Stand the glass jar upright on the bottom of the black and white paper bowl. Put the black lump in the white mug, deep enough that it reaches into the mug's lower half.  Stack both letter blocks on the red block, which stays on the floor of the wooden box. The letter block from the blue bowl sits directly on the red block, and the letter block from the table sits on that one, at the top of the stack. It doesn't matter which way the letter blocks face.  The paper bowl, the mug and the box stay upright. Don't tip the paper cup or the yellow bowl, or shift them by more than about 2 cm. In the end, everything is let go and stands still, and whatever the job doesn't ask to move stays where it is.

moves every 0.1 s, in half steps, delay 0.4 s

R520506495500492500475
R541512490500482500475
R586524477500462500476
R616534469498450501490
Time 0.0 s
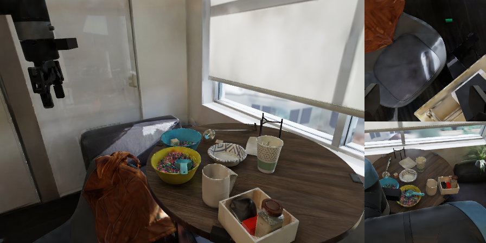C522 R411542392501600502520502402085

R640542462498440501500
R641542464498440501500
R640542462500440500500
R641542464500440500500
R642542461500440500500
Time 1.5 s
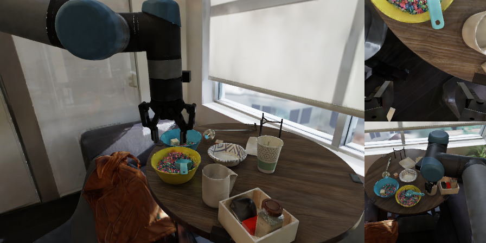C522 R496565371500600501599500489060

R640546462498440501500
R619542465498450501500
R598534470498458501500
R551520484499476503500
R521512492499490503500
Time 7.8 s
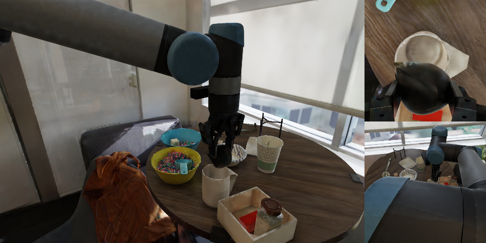C522 R523574378500600500584500554045

R495544503
R497544502
R497544502
R497542502
R496540500
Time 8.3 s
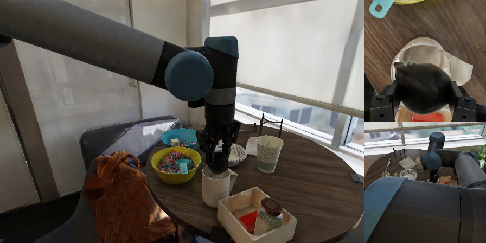C522 R522581380501600500584499554044

R496528500
R496520500
R497512502
R497512502
R496512500
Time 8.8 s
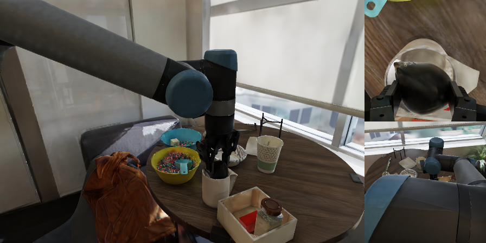C522 R522588380501600500584499554044

R496510500
R498508501
R498504501
hold
hold
hold
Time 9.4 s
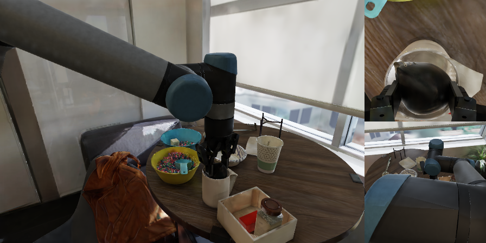C522 R521589380500600500584500554044

R500498500500500500524
R500498500500500500524
R500498500500500500524
R501498502500500500519
R501476502500500500507
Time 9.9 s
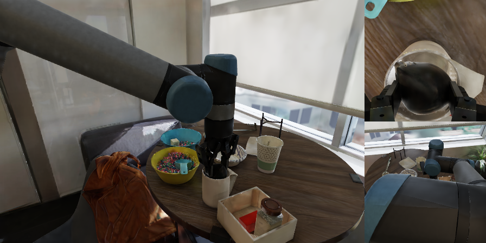C522 R521590380500600500584500554044

R502456499
R525438467
R548436435499502498500
R573454399499508498500
R581478385500514500500
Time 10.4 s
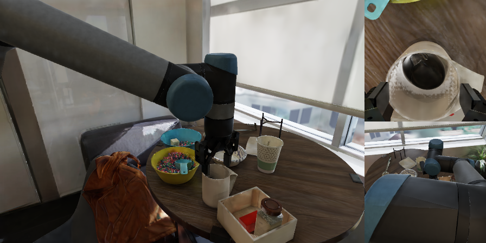C522 R521587380499600500584500554068

R588500377500516500500
R587504375500516500500
R572516398500512500500
R557524416500510500500
R530520457
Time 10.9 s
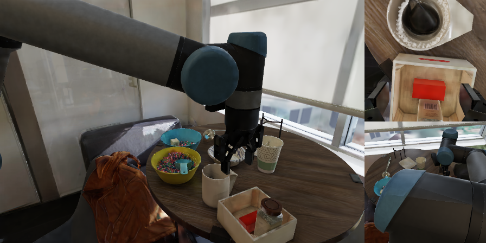C522 R535578360500600500588500548068

R515510478
R504502495
R504502495
hold
hold
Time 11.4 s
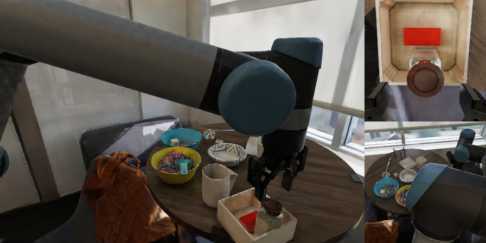C522 R546582344500600500591500542068

hold
R500514500
R499530503
R498562504
R496586505
R495590503
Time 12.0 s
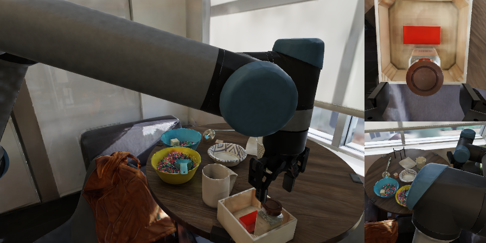C522 R547582344500600500591500542068

R495578503
R495554503
R493540504
R495522503
R495514503
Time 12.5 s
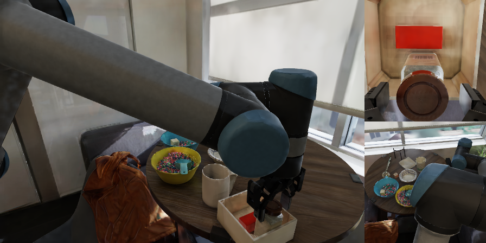C522 R547596344501600500591499542068

R495508503
R495504503
R495504503
R497502502
hold
